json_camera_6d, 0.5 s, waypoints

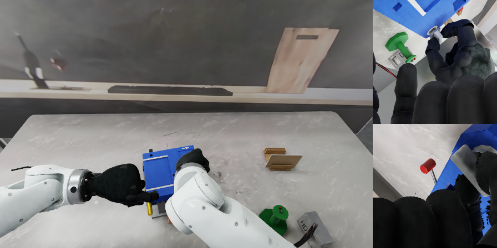R 24 173 631, 1 71 71, -3 71 -71, 7, tips 10 -138 179, 15 -147 177, 2 -129 114, 45 -151 89, 21 -128 75. L -107 201 554, 49 60 64, 84 -51 -16, 29, tips -25 141 205, -24 170 193, -16 130 115, -2 131 104, 11 127 98. Camera 711, 1 -72 -70
{"right": {"position": [0.024, 0.173, 0.631], "rotation": [0.999, 0.015, -0.032, -0.033, 0.705, -0.708], "gripper": 0.007, "thumb": [0.010, -0.138, 0.179], "index": [0.015, -0.147, 0.177], "middle": [0.002, -0.129, 0.114], "ring": [0.045, -0.151, 0.089], "little": [0.021, -0.128, 0.075]}, "left": {"position": [-0.107, 0.201, 0.554], "rotation": [-0.227, -0.615, 0.755, 0.843, -0.512, -0.163], "gripper": 0.029, "thumb": [-0.025, 0.141, 0.205], "index": [-0.024, 0.170, 0.193], "middle": [-0.016, 0.130, 0.115], "ring": [-0.002, 0.131, 0.104], "little": [0.011, 0.127, 0.098]}}

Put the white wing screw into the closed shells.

{"right": {"position": [0.023, 0.173, 0.634], "rotation": [0.940, 0.230, -0.250, -0.340, 0.654, -0.676], "gripper": 0.000, "thumb": [0.009, -0.139, 0.179], "index": [0.015, -0.148, 0.178], "middle": [0.002, -0.129, 0.114], "ring": [0.045, -0.151, 0.089], "little": [0.021, -0.128, 0.075]}, "left": {"position": [-0.107, 0.201, 0.554], "rotation": [-0.228, -0.615, 0.755, 0.844, -0.512, -0.162], "gripper": 0.032, "thumb": [-0.024, 0.141, 0.205], "index": [-0.024, 0.170, 0.193], "middle": [-0.016, 0.130, 0.115], "ring": [-0.002, 0.131, 0.104], "little": [0.011, 0.127, 0.097]}}
